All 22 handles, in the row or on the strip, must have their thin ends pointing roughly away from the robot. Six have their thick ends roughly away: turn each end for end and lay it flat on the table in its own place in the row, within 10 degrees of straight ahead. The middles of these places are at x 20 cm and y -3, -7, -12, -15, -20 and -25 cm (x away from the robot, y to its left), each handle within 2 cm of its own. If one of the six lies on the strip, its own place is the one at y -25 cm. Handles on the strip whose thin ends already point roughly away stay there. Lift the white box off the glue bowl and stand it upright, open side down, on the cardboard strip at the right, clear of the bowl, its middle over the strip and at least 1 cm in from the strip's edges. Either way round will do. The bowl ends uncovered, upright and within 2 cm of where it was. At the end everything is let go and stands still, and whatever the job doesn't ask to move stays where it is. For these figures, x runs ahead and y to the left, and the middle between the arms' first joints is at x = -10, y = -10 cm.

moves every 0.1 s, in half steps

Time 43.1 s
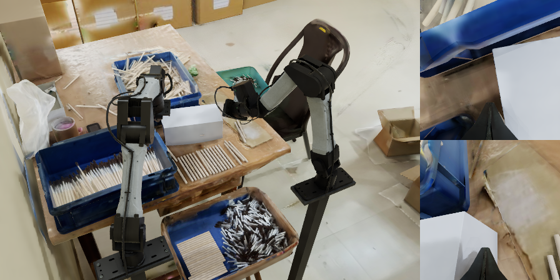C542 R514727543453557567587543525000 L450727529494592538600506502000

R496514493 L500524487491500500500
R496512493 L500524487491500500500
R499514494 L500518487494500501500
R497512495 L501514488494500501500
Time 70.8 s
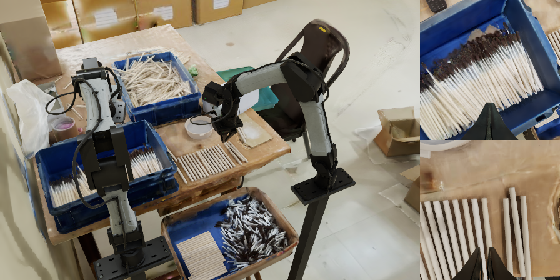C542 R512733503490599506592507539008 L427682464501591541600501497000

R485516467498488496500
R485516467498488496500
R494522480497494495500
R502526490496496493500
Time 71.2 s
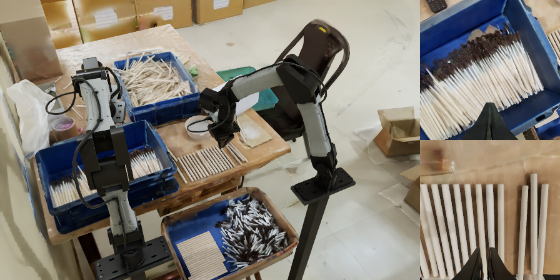C542 R510736498492600504590505544008 L427682464501591541600501497000

R505526497496500493500
R504520500497500495500
R504516500498500496500
R503514501498500496500
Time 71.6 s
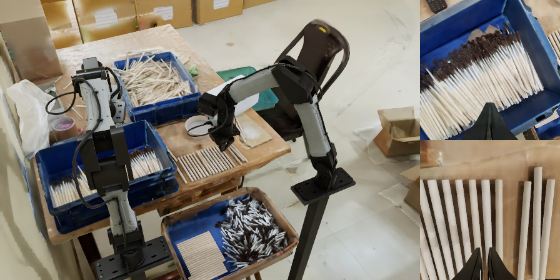C542 R511740497496600502590503544008 L427682464501591541600501497000

R504516500
R504518500497500495500
R503510501
R501506502
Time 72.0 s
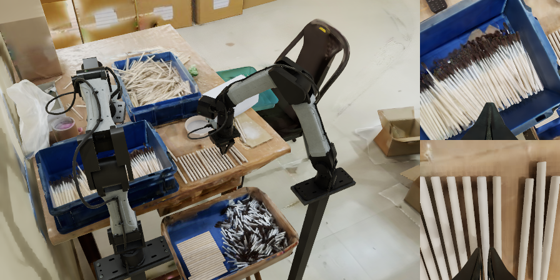C542 R512742497499600501590501544008 L427682464501591541600501497000

hold
R497496504
R497496504
R497496504
R497496504
R497498504
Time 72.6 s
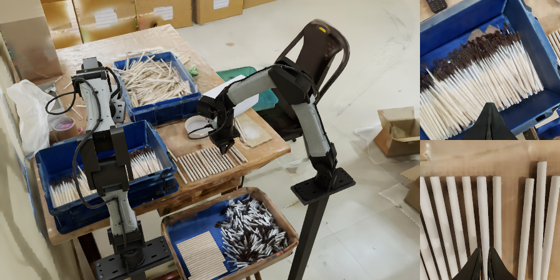C542 R512742497499600501590501544008 L427682464501591541600501497000

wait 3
R500502496
R497506490499504498500
R498508488499506498500
R498508488
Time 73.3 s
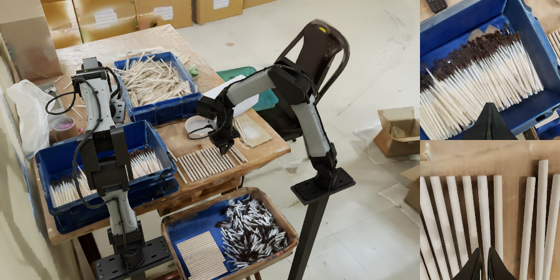C542 R512743496499600501590501543008 L427682464501591541600501497000

R501512488498502496500
R503514492
R505518493497502495500
R505520493497502495500
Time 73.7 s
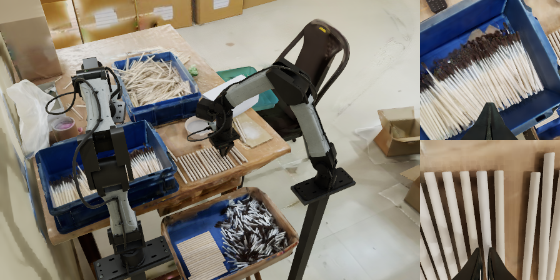C542 R512744496501600500591499542008 L427682464501591541600501497000

R505520493497502495500
R505518493497500495500
R505516493
R505516493497500495500
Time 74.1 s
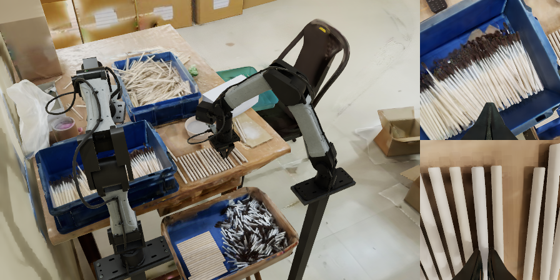C542 R513746495503600499591498542008 L427682464501591541600501497000

R507518492497500495500
R500500500500500500500
hold
hold
hold
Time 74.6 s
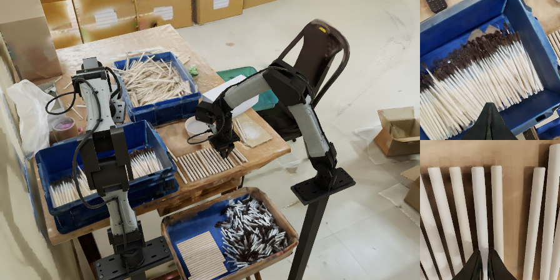C542 R513746495503600499591498542008 L427682464501591541600501497000

R500500500500500500492
R500500500500500500492
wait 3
R493476504504500507496
R484452508507500514496
R476426510511500521496
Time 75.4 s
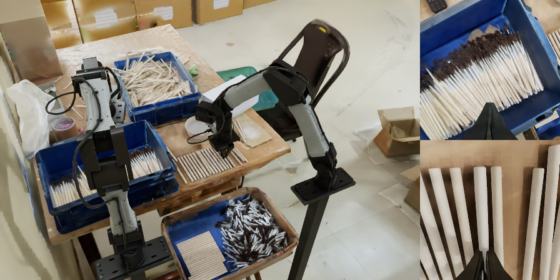C542 R512745496502600499591498542005 L427682464501591541600501497000

R471402513515500528496
R488414515512516523496
R507442514506532515496
R534474514500546504496
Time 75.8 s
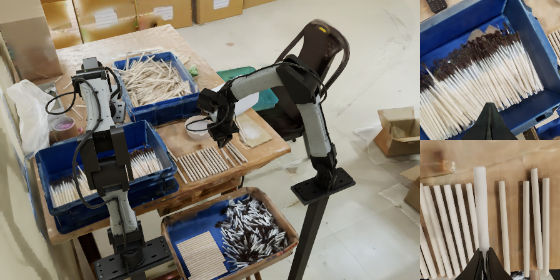C542 R510735497492600505593506536005 L427682464501591541600501497000

R554490512497552499496
R567490516497558499496
R567480519498558501496
R564476518500558504496
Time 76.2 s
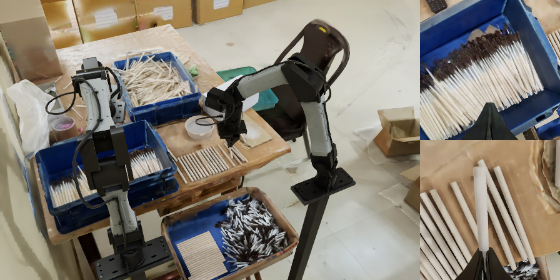C542 R519735500496600504599504510005 L427682464501591541600501497000

R561478517500558504496
R565484516499558503496
R561486517499558503496
R563486517499558503496
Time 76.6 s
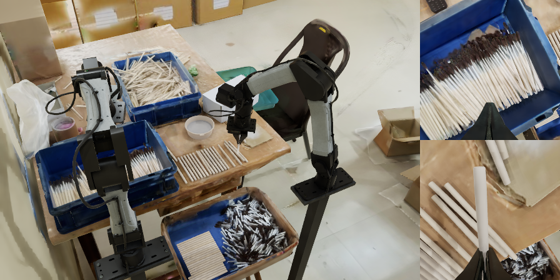C542 R528734503497600503598504482005 L427682464501591541600501497000

R563486517499558503496
R564488514499558503496
R563492512497558504496
R563502508497556504496
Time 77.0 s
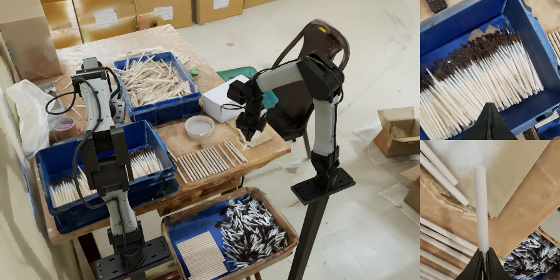C542 R537734506498600503589503455005 L427682464501591541600501497000

R561508504498556505496
R552518500499556507496
R545524499502556508496
R529524498502556508496
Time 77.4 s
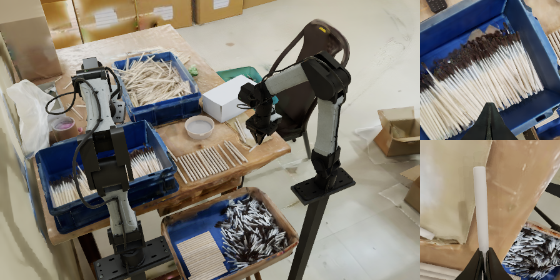C542 R547738506499600501574502433005 L427682464501591541600501497000

R517520498503558510496
R504514500503558510496
R502510499503560510496
R504512495498544505496
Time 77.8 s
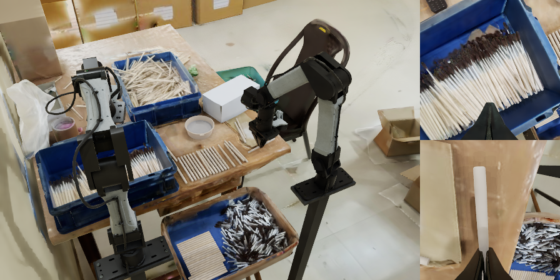C542 R548742506498600503554503416005 L427682464500591541600501497000

R509520491496530500496
R511522487492516497496
R514528484491510496496
R516526483491506496496
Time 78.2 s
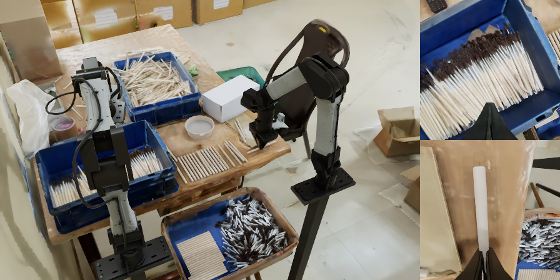C542 R549744506499600501547502412005 L427682464500591541600501497000

R514522484491504496496
R513516486492504497522
R511512487495504498522
R509508491496504500516
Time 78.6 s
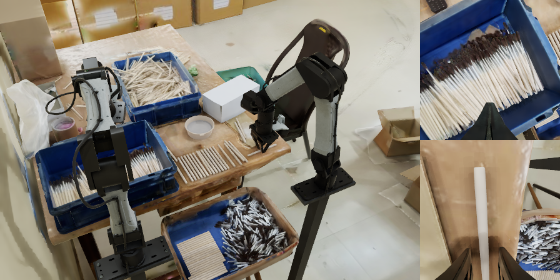C542 R549745505500600500547500412025 L427682464500591541600501497000

R508506489
R510506488
R510506488
R506496494499502503500
R504486498503502505500
R500474504506502508500
R496464509510502511500
